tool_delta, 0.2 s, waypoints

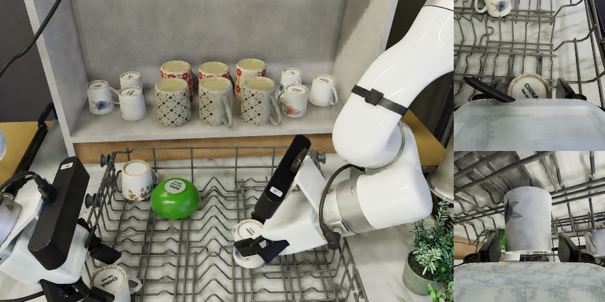R 47 529 470, -70 64 31, -41 -1 -91, 70. L -176 527 372, 70 71 6, 9 0 -100, 71. Camera 601, 1 59 80, 100 -1 0

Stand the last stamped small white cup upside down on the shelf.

R500499502502500500470 L500500502500501501470
